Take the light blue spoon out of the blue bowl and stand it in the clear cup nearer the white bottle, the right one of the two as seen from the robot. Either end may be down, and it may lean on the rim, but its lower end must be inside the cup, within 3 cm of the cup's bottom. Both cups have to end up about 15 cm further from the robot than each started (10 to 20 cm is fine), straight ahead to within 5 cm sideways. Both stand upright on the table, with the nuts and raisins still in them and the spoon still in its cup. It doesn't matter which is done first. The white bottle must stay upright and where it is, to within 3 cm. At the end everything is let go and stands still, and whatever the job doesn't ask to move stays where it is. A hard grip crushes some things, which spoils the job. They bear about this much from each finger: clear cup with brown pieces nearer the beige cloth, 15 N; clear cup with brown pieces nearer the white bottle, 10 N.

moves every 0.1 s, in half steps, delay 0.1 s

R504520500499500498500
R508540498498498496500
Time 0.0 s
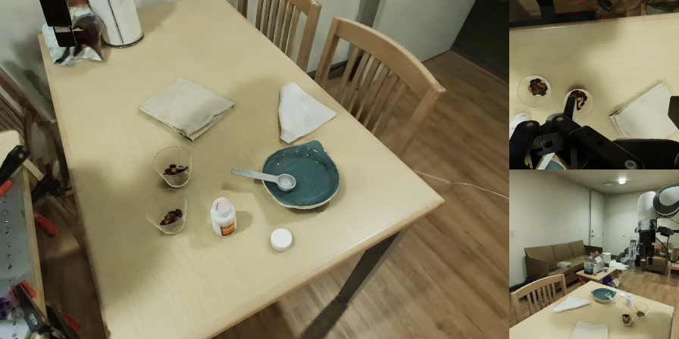C551 R431559366479598506463486592088e353459291

R516576496498496492494
R522604495497494490494
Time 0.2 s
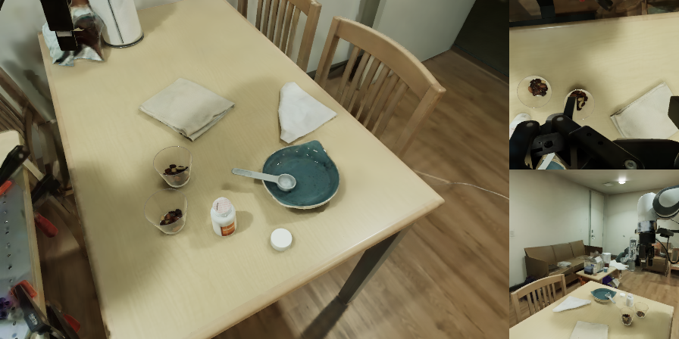C551 R431561366480598506463486592088e354459292

R529632494495492487489
R532652492494490485494
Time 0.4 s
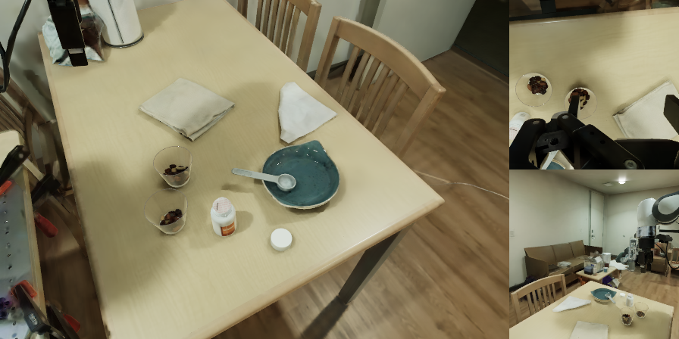C551 R433568366482598506462487592081e356458294

R534662491493488483489
R536666490493486483494
